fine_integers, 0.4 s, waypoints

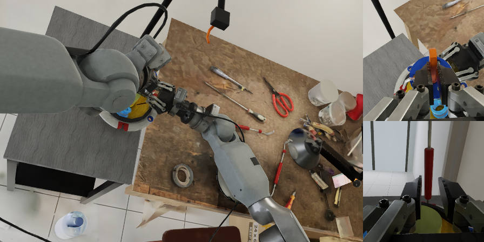R 530 44 148, 21 98 5, 97 -22 10, 23. L 510 35 253, 57 -41 -71, -59 -81 0, 6. Camera 82 235 926, 40 -37 -84, 11 -89 44
53028,4424,14842,-12866,-11439,-14651,2290,50982,3514,25300,25732,-8367,10592,597

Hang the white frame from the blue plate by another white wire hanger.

52661,-8389,14704,-12926,-16958,-13207,2357,50963,3502,25286,25739,-8354,10588,0
